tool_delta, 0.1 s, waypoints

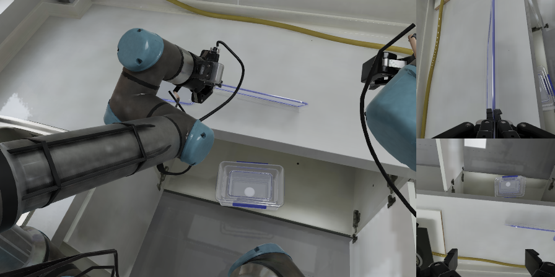R 270 395 348, 9 87 49, -98 0 19, 88. L -25 626 593, 42 79 45, -26 58 -77, 4. Camera 813, -6 83 56, 100 7 0

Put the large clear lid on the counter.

L504470561526501507496
